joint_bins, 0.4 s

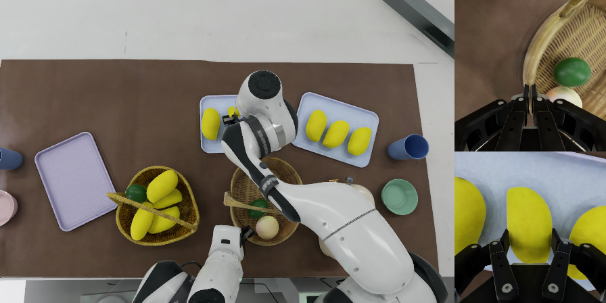R joints 20 43 6 -71 -2 118 13, 687 -65 36, 5 9 -99, 24 -97 -8, 60. L joints 22 -17 -83 -137 -27 151 -80, 323 -60 75, 22 -24 -95, 63 -70 33, 6. Camera 454 -4 851, 16 -2 -99, 0 -100 2

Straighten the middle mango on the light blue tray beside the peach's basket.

133 130 122 130 129 129 160 58 128 128 128 128 128 128 128 0
